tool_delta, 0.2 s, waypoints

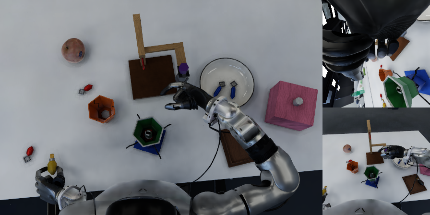R 13 731 213, -95 11 -29, 22 -41 -89, 37, tips -14 -73 137, -13 -122 135, 0 -77 86, 15 -79 83, 27 -83 74. L -331 916 52, -6 64 77, -100 1 -10, 25, tips 0 77 133, -2 115 131, 6 81 80, 21 84 75, 35 84 71. Camera 956, 0 97 26, 100 0 0

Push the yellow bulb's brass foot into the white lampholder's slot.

R500500500500500500504t500499500i500501500 L485499490500498501489t500500500i500500500m500500500r500500500
